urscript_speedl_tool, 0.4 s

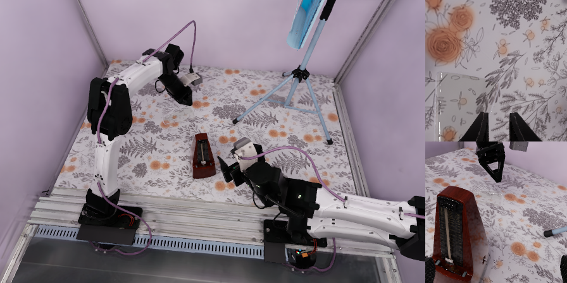R 75 625 349, -45 30 84, 85 -15 51, 84. L -80 734 638, 41 91 7, 58 -21 -79, 14. Camera 840, 2 85 53, 100 -2 0

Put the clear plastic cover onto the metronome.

speedl(in_tool([-0.003, 0.001, -0.001, 0.00, 0.00, -0.01]), a=5) # right
rq_move(23) # right
speedl(in_tool([0.000, 0.000, 0.000, 0.00, 0.00, 0.00]), a=5) # left
rq_move(237) # left
